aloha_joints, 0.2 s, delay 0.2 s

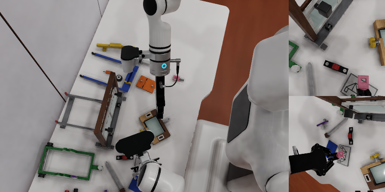R joints 96 79 -30 81 35 39 -49, 259 -9 139, -20 58 -79, 26 -74 -62, 14. L joints -57 -72 -10 -110 -51 43 138, 262 139 49, 15 -21 -97, -80 -60 1, 5. Camera 227 260 949, 11 -36 -93, -96 -29 0
[-0.995, -1.250, -0.170, -1.927, -0.891, 0.747, 2.406, 0.09, 1.674, 1.382, -0.529, 1.415, 0.613, 0.681, -0.861, 0.23]

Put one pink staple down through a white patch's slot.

[-0.688, -1.201, -0.233, -2.007, -0.454, 0.532, 2.409, 0.00, 1.674, 1.382, -0.529, 1.415, 0.613, 0.681, -0.861, 0.22]
